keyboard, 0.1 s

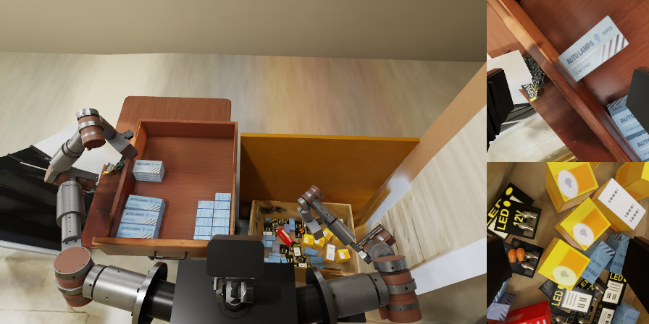R 367 1360 492, 36 93 -6, 37 -20 -91, 72. L -413 895 636, 2 95 30, 75 18 -64, 72. Camera 1121, 2 84 54, 100 -2 0

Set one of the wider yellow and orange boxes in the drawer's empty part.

R> a3 f5 s2 i1 e4 l2 L> x1
